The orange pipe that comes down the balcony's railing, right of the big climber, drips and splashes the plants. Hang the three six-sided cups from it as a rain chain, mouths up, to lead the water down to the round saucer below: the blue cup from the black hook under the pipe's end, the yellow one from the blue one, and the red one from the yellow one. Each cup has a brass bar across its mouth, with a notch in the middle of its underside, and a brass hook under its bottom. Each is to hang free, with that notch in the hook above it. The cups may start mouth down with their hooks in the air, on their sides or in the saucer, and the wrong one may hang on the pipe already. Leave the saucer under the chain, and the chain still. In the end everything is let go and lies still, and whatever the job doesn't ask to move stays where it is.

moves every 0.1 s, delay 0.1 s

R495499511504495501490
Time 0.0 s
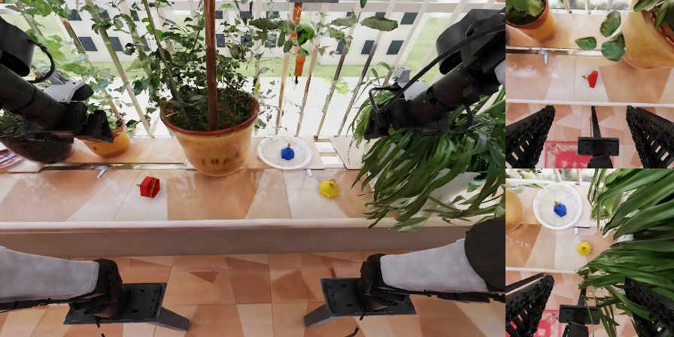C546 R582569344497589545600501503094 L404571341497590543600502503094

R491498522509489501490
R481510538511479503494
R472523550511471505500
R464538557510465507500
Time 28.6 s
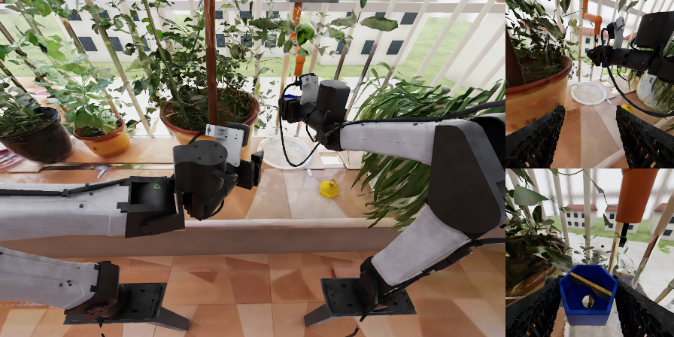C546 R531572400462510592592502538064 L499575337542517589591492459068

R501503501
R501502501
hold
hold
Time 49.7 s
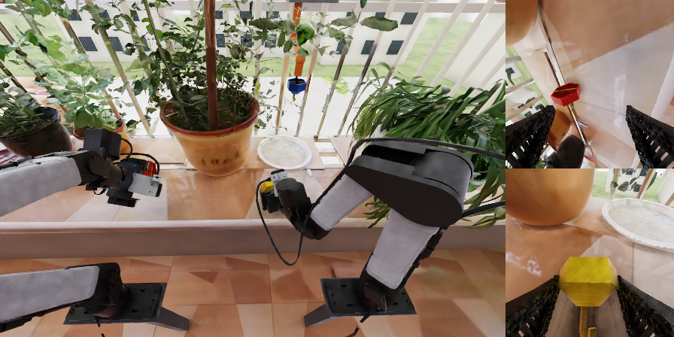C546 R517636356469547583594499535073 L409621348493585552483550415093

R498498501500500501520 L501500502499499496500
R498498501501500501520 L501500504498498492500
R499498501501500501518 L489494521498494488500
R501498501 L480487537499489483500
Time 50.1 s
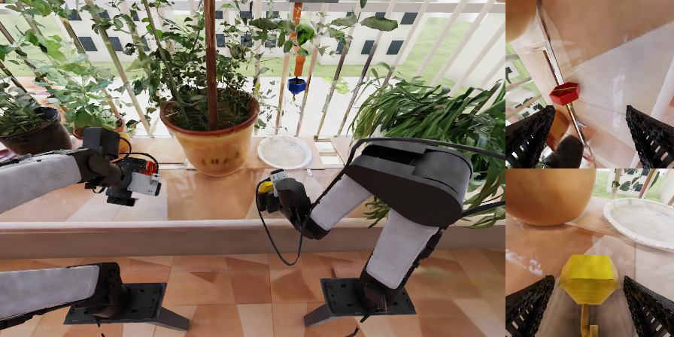C546 R517637356468547582593499536092 L407620350494586550487549414093

R506497497500503498500 L474485549502489486500
R511497492499505495500 L476487551505491489500
R517498478497504493500 L491498537504496493500
R523497467495503491500 L500506528503499495500
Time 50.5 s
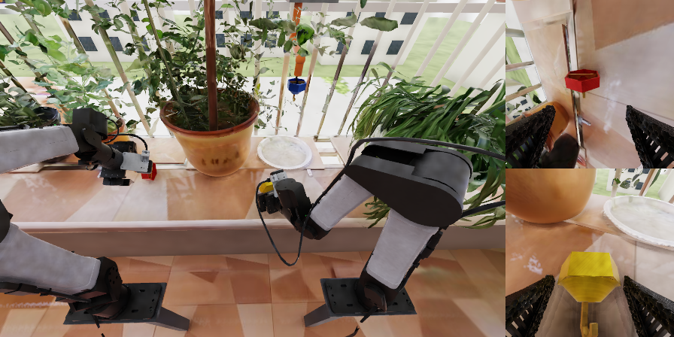C546 R517636355469549582593499536092 L397617365495586550501550414093

R522506449487494489500 L507508518503500496500
R520519439480486487500 L509506516503501497500
R515519446473480490500 L508501513504501497500
R511517454468476493500 L507499512504501497500
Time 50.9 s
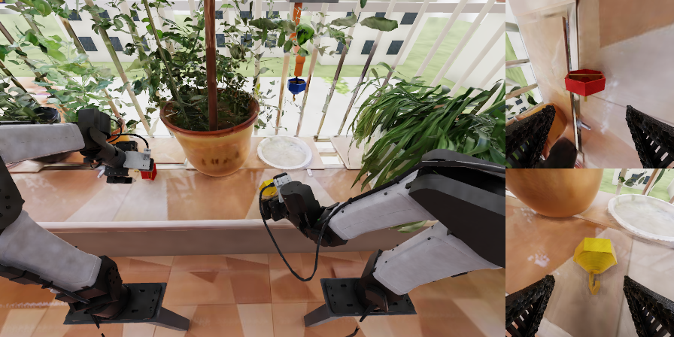C546 R518633342463557573589500545092 L396621367495587548503548413093

R513507467466475498500 L507497511504501497500
R513495475465475504500 L507497511504501497500
R513483479465477512500 L507497510504501497500
R513477478465478517500 L508497510504501497500
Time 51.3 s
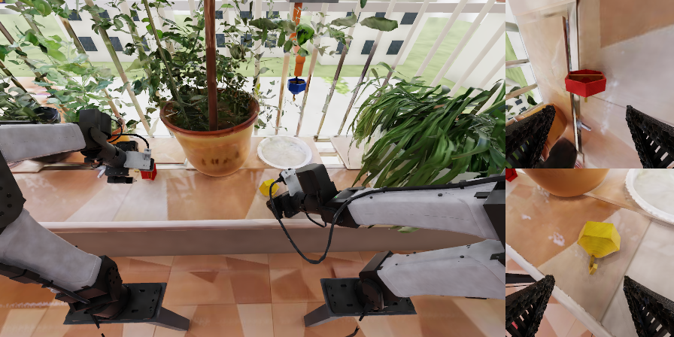C546 R524630343450572548581519555092 L396621368495587549503549413093

R513469489475485518500 L507497509504501498500
R512463500485491518500 L506498506503501498500
R506478502492495511500 L503498504
R502493503495498505500
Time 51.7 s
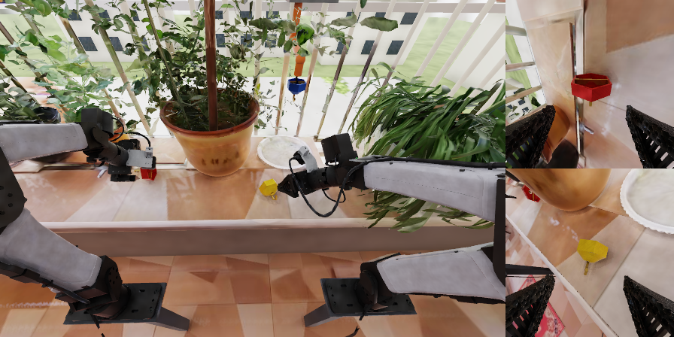C546 R531618349436567537574540554092 L398620370497586552503552414093

R496511496494497501500
R495519492492497499500
R495514492495497499500
R495506493497497500500
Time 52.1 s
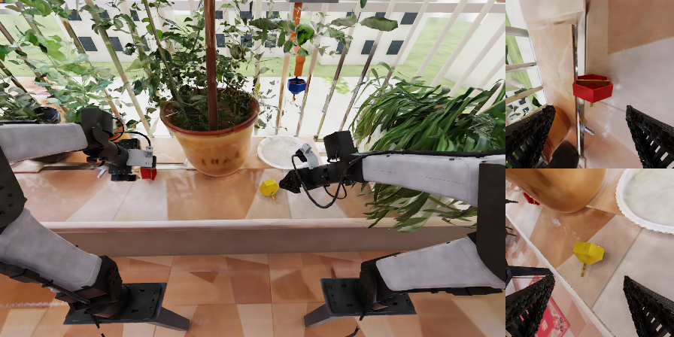C546 R531622349436570533574543552092 L398620370498585552503552415093

R496501494
R497501495
R497501495
R497501495
R497501495
R497500495
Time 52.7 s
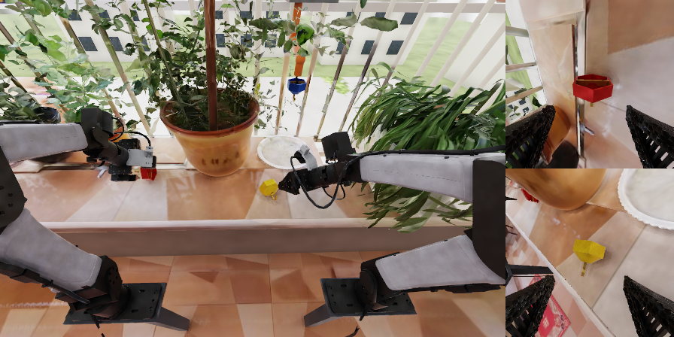C546 R530622349436570532573543552092 L398620370498585552503552415093

R498501496
R499501497
R500501497
R500501497
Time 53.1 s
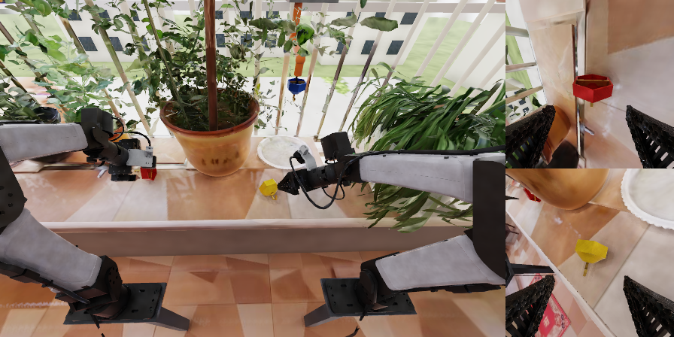C546 R529622348435569531573544553092 L398620370498585552503552415093

R501501498
R501502498
R501502498
R501501498
R501501498
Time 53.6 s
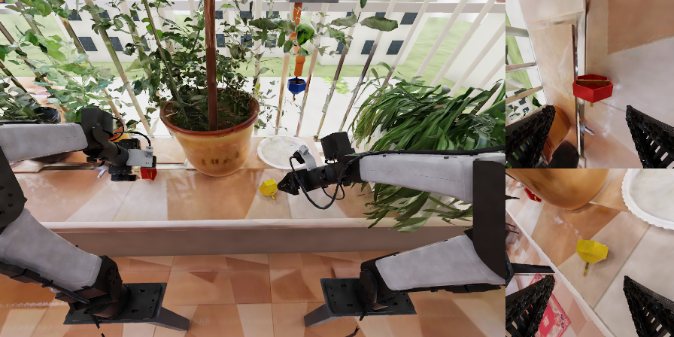C546 R529622348435569531572544553092 L398620370498585552503552415093

R501501498
hold
hold
hold
